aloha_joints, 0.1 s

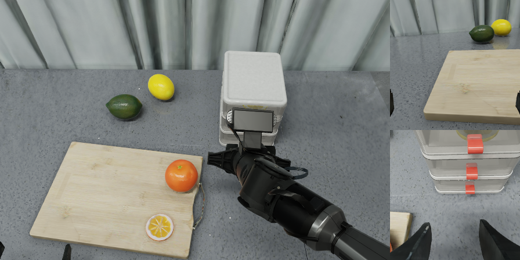R joints 42 94 -71 -42 40 70, 373 -83 118, 73 0 -68, -2 -100 -2, 39. L joints 0 0 2 5 9 -2, 181 289 77, 99 5 -13, 4 -100 -8, 106. Camera 2 4 653, 62 2 -78, 3 -100 0
[-0.002, 0.001, 0.028, 0.085, 0.165, -0.029, 1.00, 0.727, 1.641, -1.243, -0.740, 0.698, 1.223, 0.36]

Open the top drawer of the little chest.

[-0.002, 0.001, 0.028, 0.085, 0.165, -0.029, 1.00, 0.726, 1.595, -1.274, -0.791, 0.756, 1.227, 0.36]
